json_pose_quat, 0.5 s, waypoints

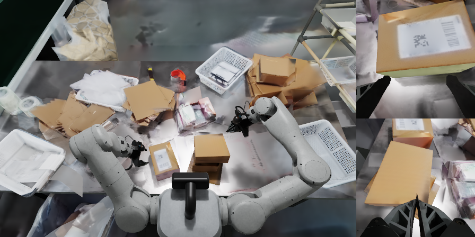R 426 -216 318, 0 53 -85, 97 22 14, 4. L 350 236 149, 20 -46 -87, -97 -23 -10, 82. Camera -149 24 1281, 56 2 -83, 2 -100 -1
{"right": {"position": [0.426, -0.216, 0.318], "rotation": [0.168, -0.585, -0.762, -0.220], "gripper": 0.004}, "left": {"position": [0.350, 0.236, 0.149], "rotation": [0.121, 0.750, -0.608, 0.230], "gripper": 0.082}}

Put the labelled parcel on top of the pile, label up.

{"left": {"position": [0.328, 0.237, 0.148], "rotation": [0.124, 0.753, -0.588, 0.268]}}
